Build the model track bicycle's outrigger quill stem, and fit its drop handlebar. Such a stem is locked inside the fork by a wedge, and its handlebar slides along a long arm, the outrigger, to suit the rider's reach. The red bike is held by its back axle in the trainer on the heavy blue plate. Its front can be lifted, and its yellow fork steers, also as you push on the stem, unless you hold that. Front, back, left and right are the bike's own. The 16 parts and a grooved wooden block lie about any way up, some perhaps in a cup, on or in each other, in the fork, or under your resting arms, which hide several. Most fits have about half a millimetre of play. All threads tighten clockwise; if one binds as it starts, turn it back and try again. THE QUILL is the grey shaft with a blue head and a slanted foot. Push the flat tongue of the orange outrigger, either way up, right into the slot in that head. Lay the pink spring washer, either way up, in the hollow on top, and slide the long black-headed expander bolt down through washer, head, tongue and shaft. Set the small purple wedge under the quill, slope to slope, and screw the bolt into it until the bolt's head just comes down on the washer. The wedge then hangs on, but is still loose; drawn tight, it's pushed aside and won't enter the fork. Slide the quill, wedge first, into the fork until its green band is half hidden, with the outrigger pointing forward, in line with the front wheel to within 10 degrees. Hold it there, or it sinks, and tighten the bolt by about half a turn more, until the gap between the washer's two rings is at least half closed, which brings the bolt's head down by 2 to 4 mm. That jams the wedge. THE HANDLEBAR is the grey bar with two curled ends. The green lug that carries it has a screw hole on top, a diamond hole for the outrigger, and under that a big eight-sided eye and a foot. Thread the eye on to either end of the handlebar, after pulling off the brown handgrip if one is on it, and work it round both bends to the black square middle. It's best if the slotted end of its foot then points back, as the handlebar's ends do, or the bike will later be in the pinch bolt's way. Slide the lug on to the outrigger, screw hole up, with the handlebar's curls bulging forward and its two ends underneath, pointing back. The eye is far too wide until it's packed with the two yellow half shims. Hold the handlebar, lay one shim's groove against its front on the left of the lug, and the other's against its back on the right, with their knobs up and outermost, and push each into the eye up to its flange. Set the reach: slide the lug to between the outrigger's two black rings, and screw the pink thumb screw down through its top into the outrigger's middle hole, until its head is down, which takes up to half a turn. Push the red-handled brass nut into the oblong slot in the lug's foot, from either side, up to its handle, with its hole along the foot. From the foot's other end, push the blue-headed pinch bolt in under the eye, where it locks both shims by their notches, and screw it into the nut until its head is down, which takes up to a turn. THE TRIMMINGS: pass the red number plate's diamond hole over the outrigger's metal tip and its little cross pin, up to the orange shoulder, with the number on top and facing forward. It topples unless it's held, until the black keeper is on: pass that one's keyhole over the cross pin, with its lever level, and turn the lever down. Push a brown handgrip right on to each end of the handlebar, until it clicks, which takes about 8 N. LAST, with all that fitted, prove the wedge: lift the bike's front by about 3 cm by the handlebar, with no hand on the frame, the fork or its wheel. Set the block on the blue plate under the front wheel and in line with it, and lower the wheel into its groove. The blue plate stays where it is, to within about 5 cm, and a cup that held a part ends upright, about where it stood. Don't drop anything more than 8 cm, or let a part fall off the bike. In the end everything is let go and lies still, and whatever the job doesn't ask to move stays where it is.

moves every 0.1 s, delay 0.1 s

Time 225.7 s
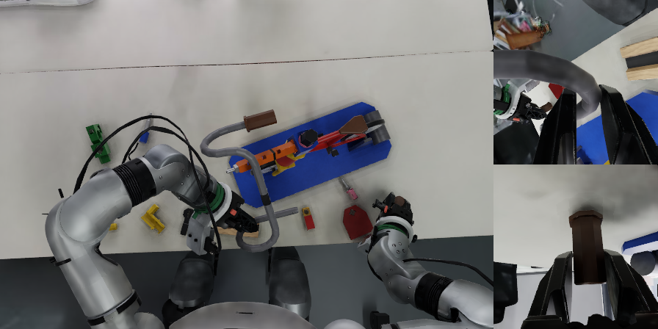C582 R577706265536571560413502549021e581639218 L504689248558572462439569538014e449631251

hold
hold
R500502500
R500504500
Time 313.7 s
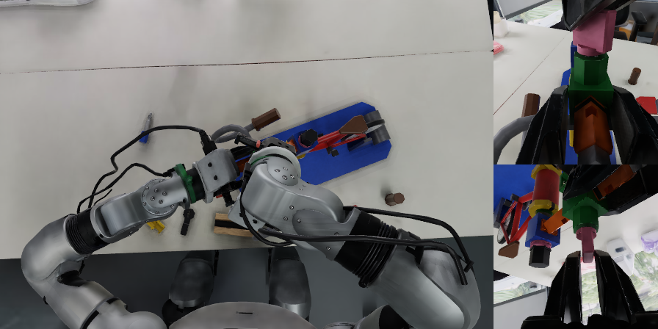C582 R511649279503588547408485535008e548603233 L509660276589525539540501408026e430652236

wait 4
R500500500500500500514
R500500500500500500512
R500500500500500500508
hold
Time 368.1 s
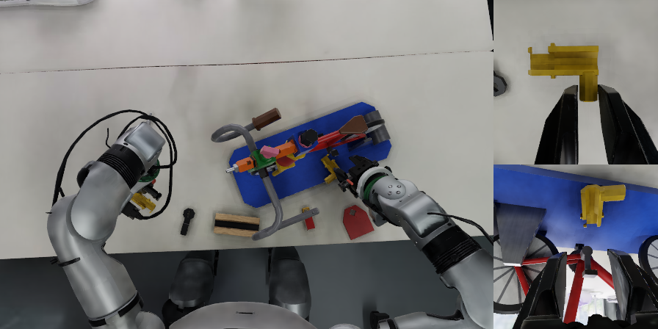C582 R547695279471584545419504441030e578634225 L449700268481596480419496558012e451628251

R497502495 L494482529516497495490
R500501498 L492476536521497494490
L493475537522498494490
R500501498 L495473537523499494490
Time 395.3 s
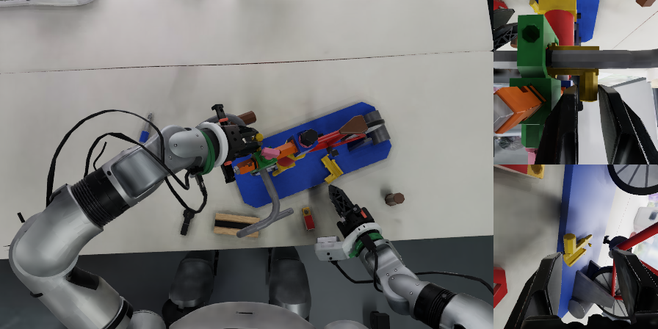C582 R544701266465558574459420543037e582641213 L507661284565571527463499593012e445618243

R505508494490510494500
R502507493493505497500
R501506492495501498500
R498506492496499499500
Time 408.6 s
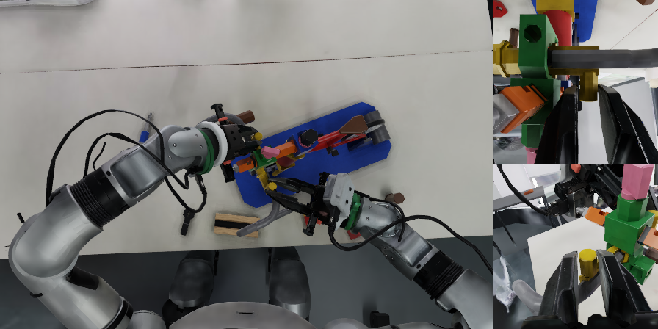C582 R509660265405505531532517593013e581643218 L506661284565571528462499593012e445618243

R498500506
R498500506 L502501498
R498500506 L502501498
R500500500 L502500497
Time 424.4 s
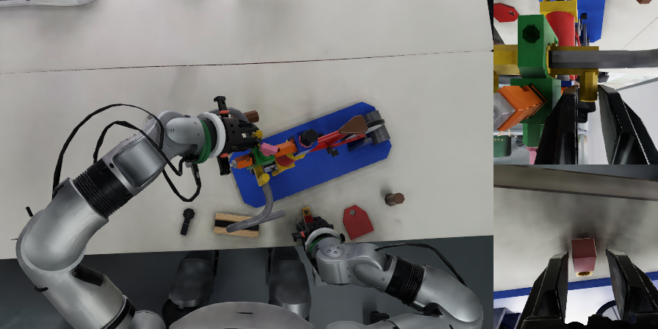C582 R532713253486591540404497473027e578659220 L507661285568571519472501596012e447618245

R502505499
R502505499
R502505499
R502505498
R503505498
R503505498
R503505498
R503505498498500499473
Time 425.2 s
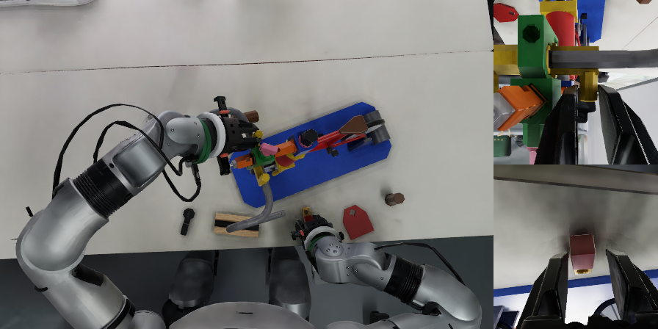C582 R531713253485590541404497473027e578659220 L507661285568571519472501596012e447618245

R503505498498500499473
R500505496497500501486
R499505496497500501486
R499505496497500500486
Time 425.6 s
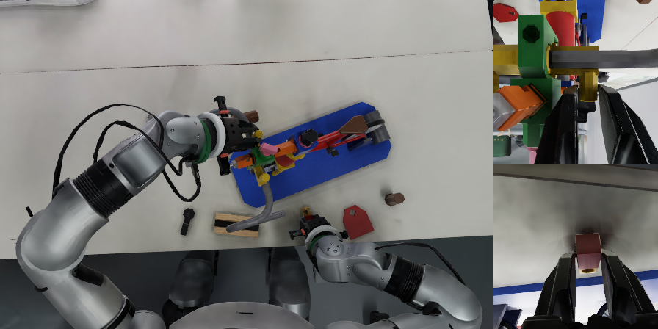C582 R532713254487590542404498473016e578659220 L507661285568571519472501596012e447618245

R500505496497500500490
R500505495497500500490
R500504495497500501490
R500505495497500500490
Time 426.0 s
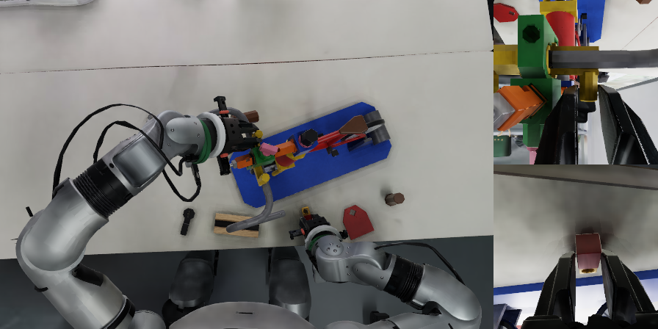C582 R532713254487590542404498473016e578659220 L507661285568571519472501596012e447618245

R500505495497499500490
R500505495497499500490
R500504496
R500504496
R500498496
R500491496
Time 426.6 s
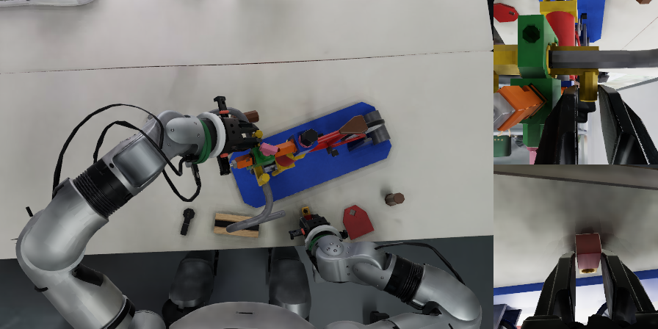C582 R532713254486590542404498473016e578658220 L507661285568571519472501596012e447618245

R503484497
R505477501500499499490
R518482506500497496490
R530490508499495493490
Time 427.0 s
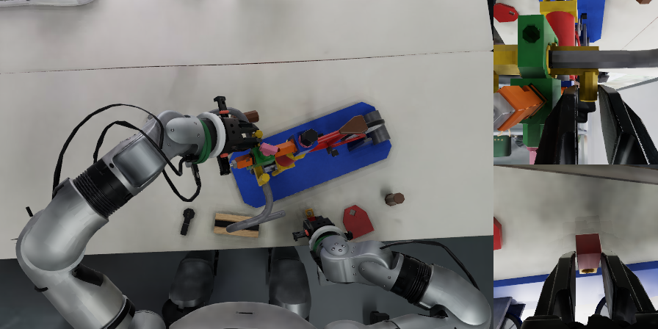C582 R534709253487591539404499472016e580654220 L507661285568571519472501596012e447619245

R538495510499494491490
R539493506497496492490
R541490502495497493490
R540487499493499494490
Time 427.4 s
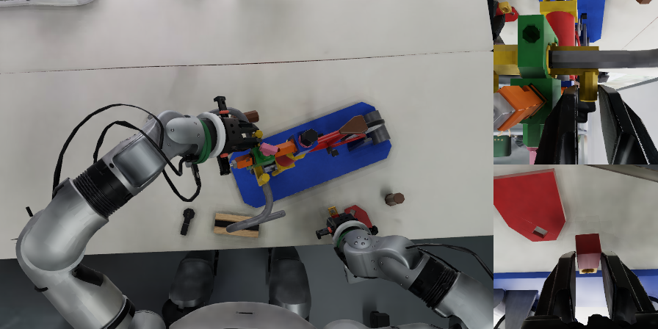C582 R547707254494594534406506466016e581643217 L507661285568571519472501596012e447619245

R534479492489502499490
R529472485485505503490
R510468482485506510490
R492469482486506516490
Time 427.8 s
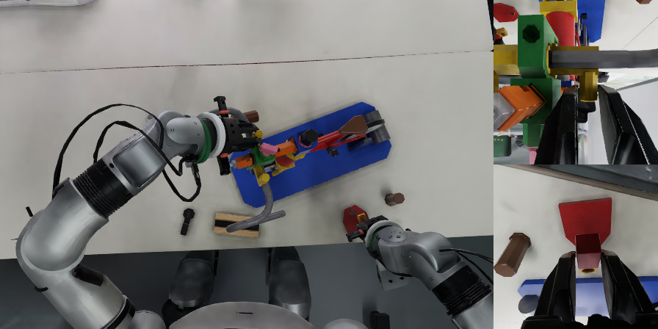C582 R558700249496598520406503467016e581632212 L507661285568571519472501596012e447619245

R478471487490506519490
R472472491492506521490
R467475496495504522490
R466476498496504522490
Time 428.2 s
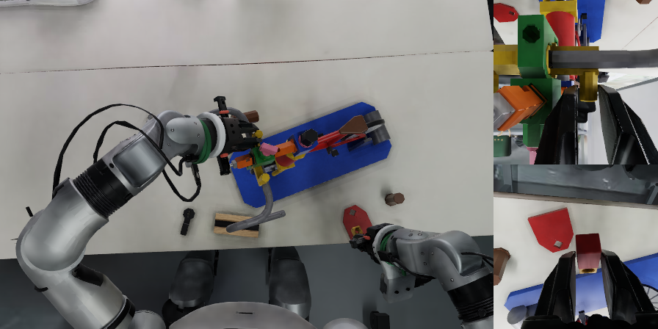C582 R551691244475597507406478473016e579628210 L507661285568571519472501596012e447619245

R465478501497503522490
R466478503498503523490
R467480506500503523490
R469481507500503523490
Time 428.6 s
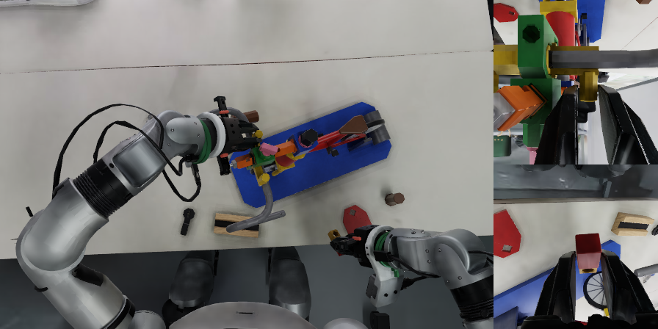C582 R540685243452587503415453477016e579628210 L507661285568571519472501596012e447619245

R471483508500503524490
R472484508500503524490
R476485511501504523490
R479486512501504522490
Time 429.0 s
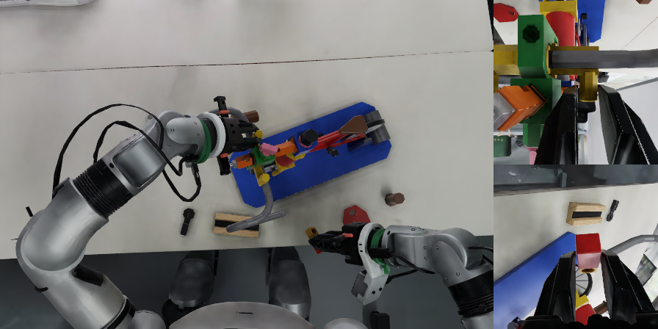C582 R529680244429571503430431479016e580630211 L507661285568571519472501596012e447619245

R481487513501504522490
R483488515501504522490
R486489517500505522490
R488489517500505522490
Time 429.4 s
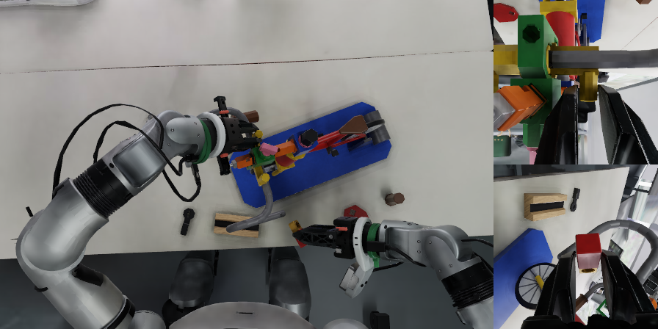C582 R522676247413549505451415482016e581634213 L507661285568571519472501596012e447619245

R491490518499506522490
R493491519498506521490
R496492521496506521490e500530509
R498493521495506520490e498531509
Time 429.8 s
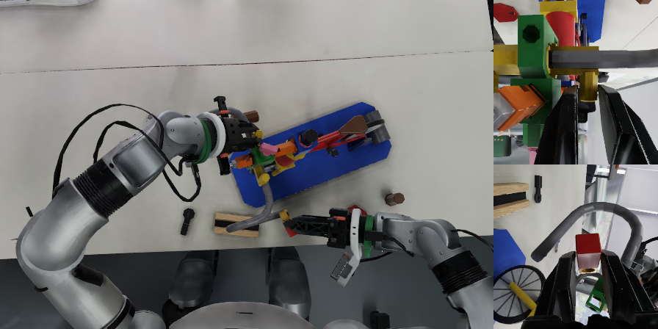C582 R517674252403525509474404488016e581642216 L507661285568571519472501596012e447619245

R500492523494506520490
R502491524494506519490
R504492523491506519490
R505494522490506518490
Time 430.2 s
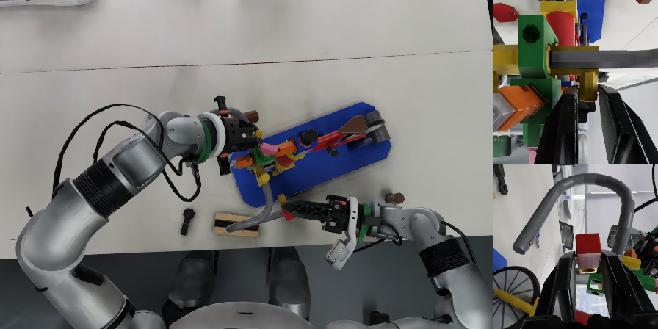C582 R516674258401502514498400498016e580653220 L507661285568571519472501596012e447619245

R503492523490506518490
R501491524490506517490
R495490518494504511490
R491490513498503506490
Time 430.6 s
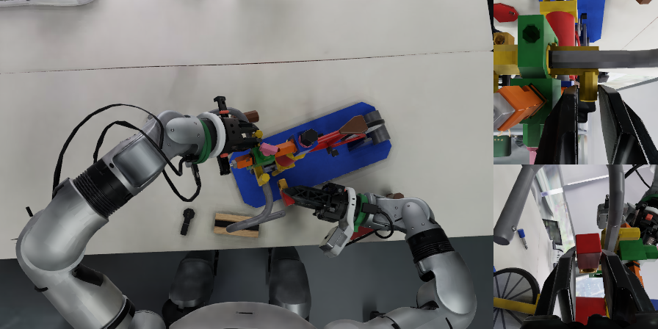C582 R516673264403486520516402510016e577659224 L507661285568571519472501596012e447619245

R489490509501502503490
R489489507501501503490
R493490506501501503490
R495490507
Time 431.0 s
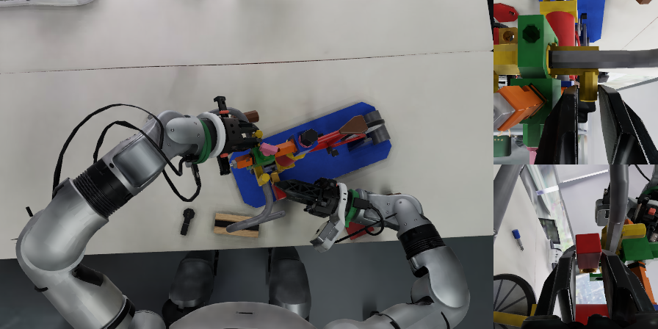C582 R513673266404484521518402512016e575661225 L507661285568571519472501596012e447619245

R496491509
R496491510
R497492512
R498492509
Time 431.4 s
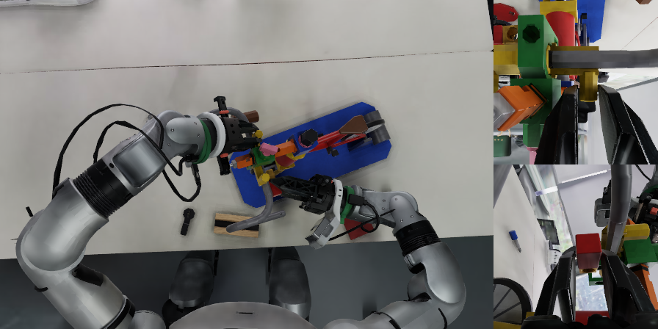C582 R511672268404484521519402512016e574662227 L507661285568571519472501596012e447619245

R499492507
R500492505
R501492505
R501492505
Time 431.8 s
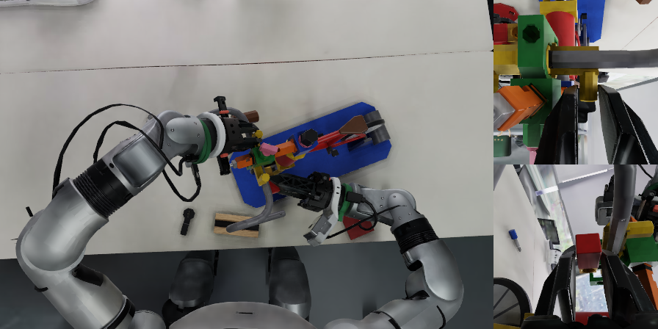C582 R510673269404484521519403512016e574662228 L507661285568571519472501596012e447619245

R501492505
R501493504
R501495502
R500496501
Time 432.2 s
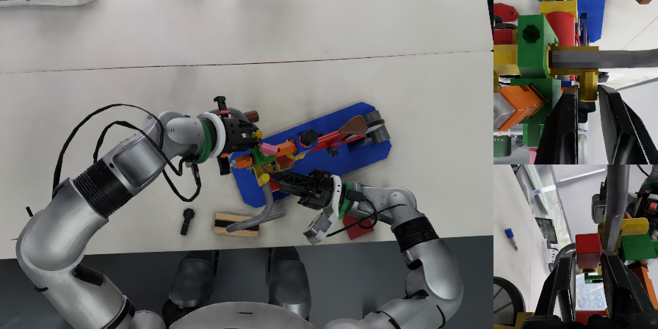C582 R510671270404483522520403511016e574662228 L507661285568571519472501596012e447619245

R500498501
hold
hold
hold
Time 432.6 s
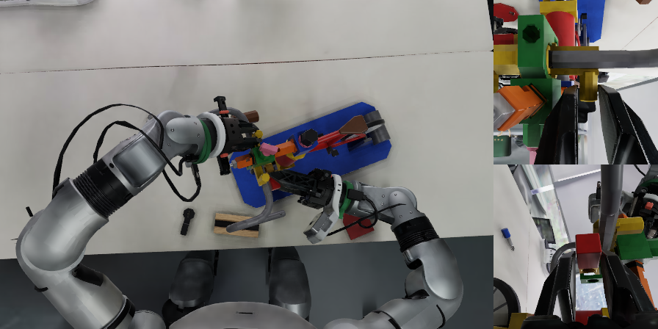C582 R510671270404482522521403511016e574662228 L507661285568571519472501596012e447619245

hold
R501499499501504500490
R502497499502507501490
R501496498501506501490
R500496500
hold
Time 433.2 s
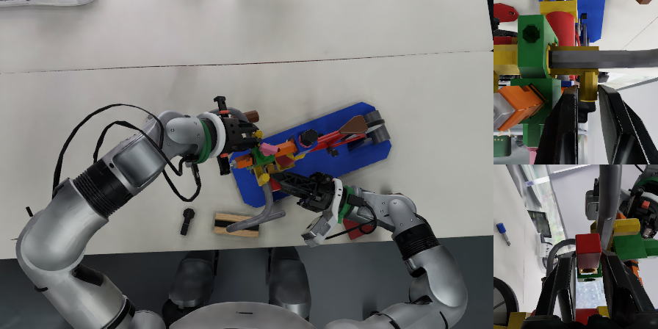C582 R511670270406480527523403508016e575662225 L507661285568571519472501596012e447619245

hold
hold
hold
R500501500500499499490
R499501501500497500490
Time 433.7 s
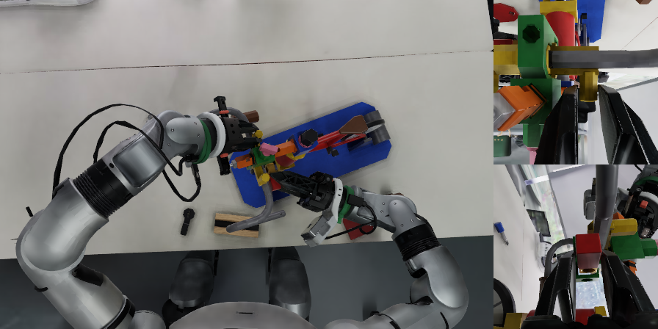C582 R511669270406480528522403508016e575662225 L507661285568571519472501596012e447619245

R499501502
R499503502
R499503502
R498502503
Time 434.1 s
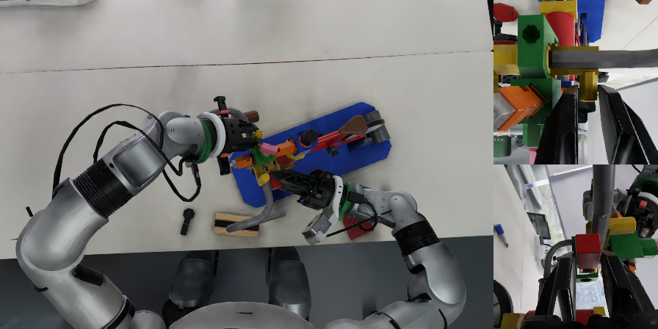C582 R511669270405480525523403509016e574662227 L507661285568571519472501596012e447619245

R498502504
R498501504
R498501506
R497501507
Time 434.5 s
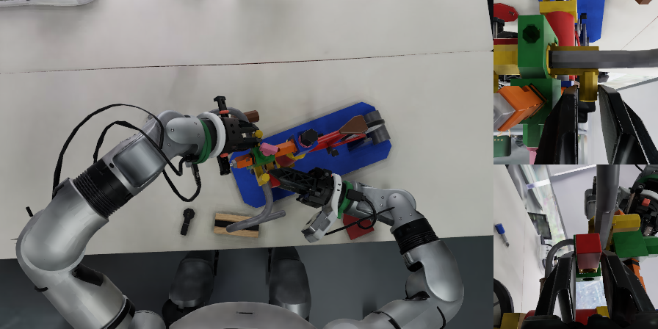C582 R510670271405481525522403509016e574662228 L507661285568571519472501596012e447619245

R497501509
R497501508
R498501507
R499501504
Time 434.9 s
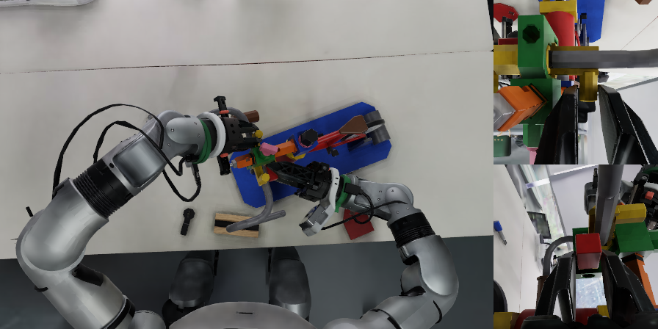C582 R509670274405480525522403509016e572663230 L507661285568571519472501596012e447619245

R499501502
R499501502
R499501502
hold
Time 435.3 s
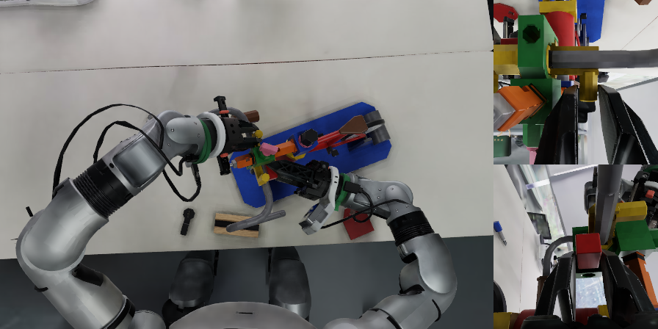C582 R509670274405480525523403509016e572663230 L507661285568571519472501596012e447619245

hold
hold
R500500500 L500499500
R500500499 L499499500
R500500500 L500500500
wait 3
L500500501500500500514
L499500503500500500508
L499500503
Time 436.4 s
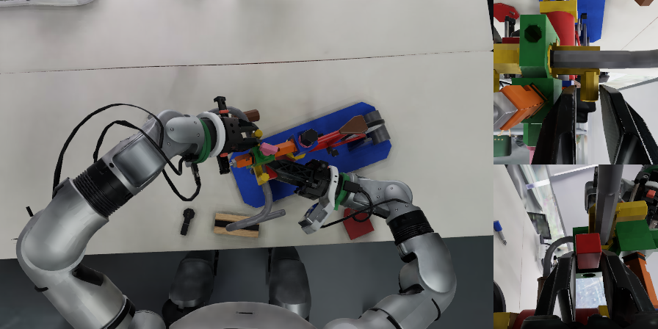C582 R509670275405480525522403509016e572663230 L506661285568571518472502596018e447619245

L499501502
L499501502
L499501502
L499501502
L499501502
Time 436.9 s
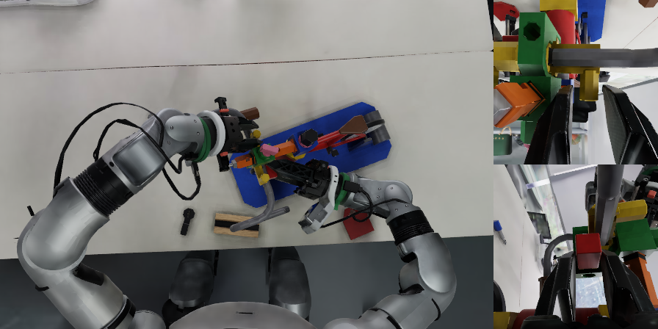C582 R509670275405480525522403509016e572663230 L507661285568571518473502596020e447618245

L499500502
L496496500
L492493499
L488488497
L486487495
L482482494
